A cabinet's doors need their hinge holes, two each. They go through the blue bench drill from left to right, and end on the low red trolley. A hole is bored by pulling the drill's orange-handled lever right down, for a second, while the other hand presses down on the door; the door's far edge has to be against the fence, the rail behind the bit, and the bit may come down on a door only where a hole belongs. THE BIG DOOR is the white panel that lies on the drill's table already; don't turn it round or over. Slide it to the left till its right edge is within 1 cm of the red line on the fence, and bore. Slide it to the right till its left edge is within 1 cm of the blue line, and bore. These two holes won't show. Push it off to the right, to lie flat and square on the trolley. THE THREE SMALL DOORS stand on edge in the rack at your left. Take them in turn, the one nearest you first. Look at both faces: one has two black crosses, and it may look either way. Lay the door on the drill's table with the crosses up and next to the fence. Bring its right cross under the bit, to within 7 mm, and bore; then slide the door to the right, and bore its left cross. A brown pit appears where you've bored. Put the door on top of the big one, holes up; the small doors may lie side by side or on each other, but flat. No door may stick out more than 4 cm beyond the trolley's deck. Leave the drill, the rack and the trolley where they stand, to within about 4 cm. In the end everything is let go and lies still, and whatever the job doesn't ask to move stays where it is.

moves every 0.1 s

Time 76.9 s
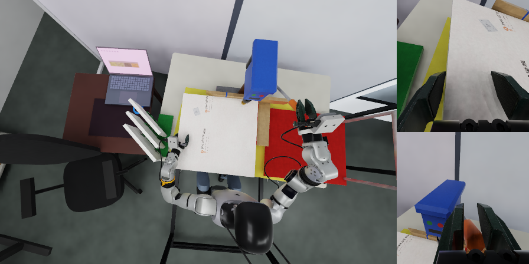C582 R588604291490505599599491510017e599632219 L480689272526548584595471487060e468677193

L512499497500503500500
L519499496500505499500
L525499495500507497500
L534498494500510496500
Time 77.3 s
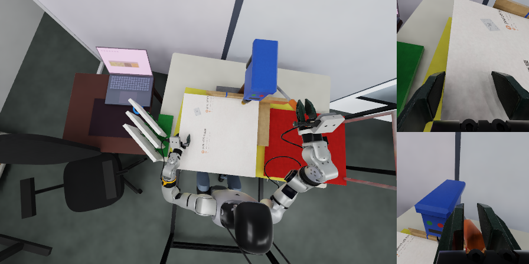C582 R588604291490505599599491510017e599632219 L482690272523549584596474489061e468678193

L539498493500512496500
L541498493500513496500
L539497493500512496500
L538497493500511497500
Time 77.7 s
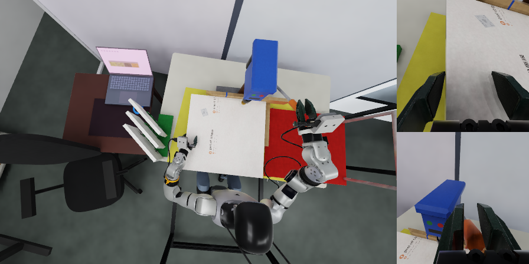C582 R588604291490505599599491510017e599632219 L493690270531550581594474480062e469679195

L538497493501511497500
L539497493501511496500
L539497493500511496500
L539497493500511496500
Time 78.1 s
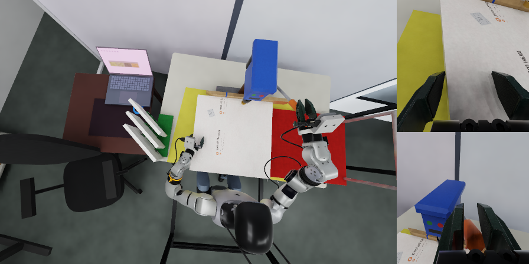C582 R588604291490505599599491510017e599632219 L502690270537550578593474473062e470680198

L538497493500511496500
L537496492501511496500
L537496492500511496500
L538496492500511496500
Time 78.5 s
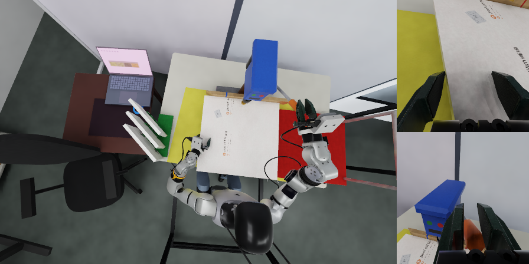C582 R588604291490505599599491510017e599632219 L513690268544551574590475464062e472681202

L538497492500511495500e511509514
L538497492500511495500e512510513
L537497491500511496500
L536498491500511497500
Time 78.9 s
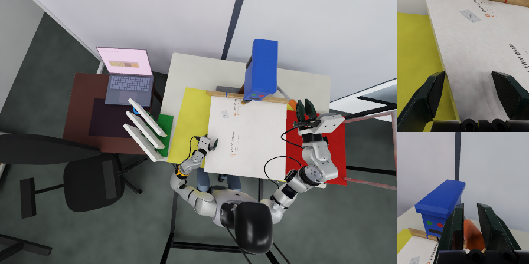C582 R588604291490505599599491510017e599632219 L522690268550550571587474458062e474683206

L536498491500510497500
L537498491499511496500
L538497490499511496500
L537497490499511496500
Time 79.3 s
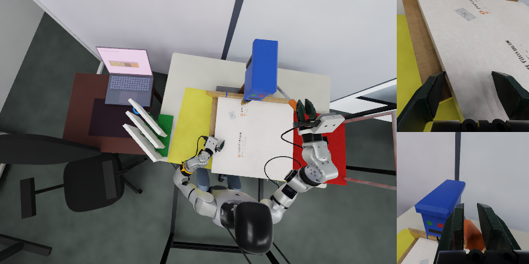C582 R588604291490505599599491510017e599632219 L533690266556550566582474449062e479684212

L535497491499510496500
L525498493499507496500
L520498494499506496500
L517497495499505497500
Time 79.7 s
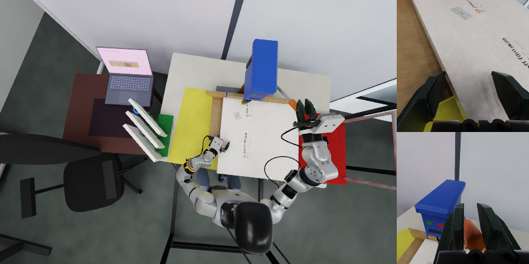C582 R588604291490505599599491510017e599632219 L539690265560550563580474445062e482685215

L515497495499505497500
L512497495499505496500
L509497496499504496500
L509497496499504496500
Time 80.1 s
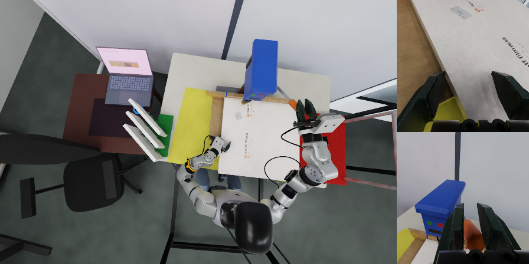C582 R588604291490505599599491510017e599632219 L540690265560550562579474445061e482685216

L508498495500504497500
L506500495500505498500
L504503494501506501500
L502506494501506503500
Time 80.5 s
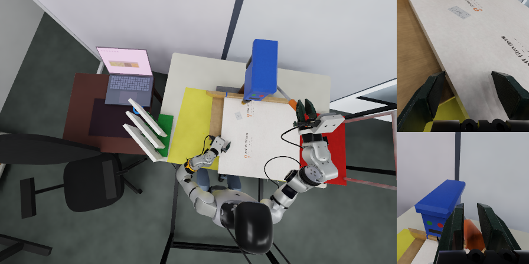C582 R588604291490505599599491510017e599632219 L540690265561550562578476442061e482685216

L501508494501506504500
L500509494500505504500
L498511494500505504500
L497510496501504504500
